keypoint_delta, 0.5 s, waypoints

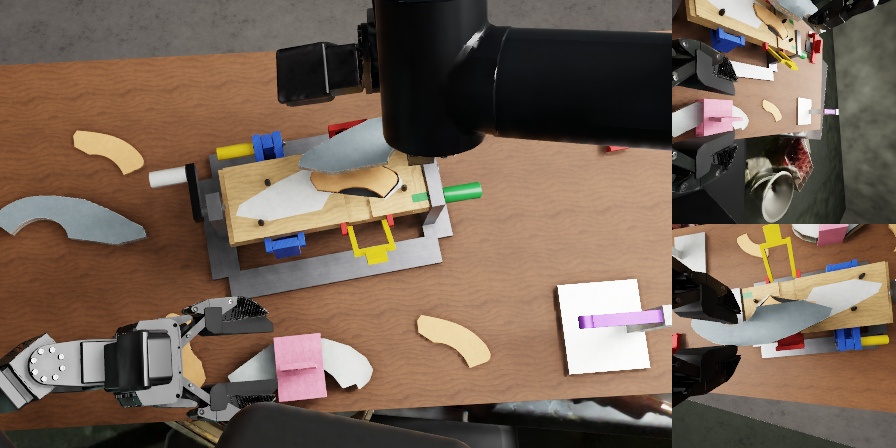R 88 868 286, 7 100 2, -7 -2 100, 29. L -72 891 38, 82 57 8, 10 0 -100, 49. Camera 1266, 0 98 20, 100 0 0

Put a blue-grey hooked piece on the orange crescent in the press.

R434521469486499497483504473 L500500500501500495500500504
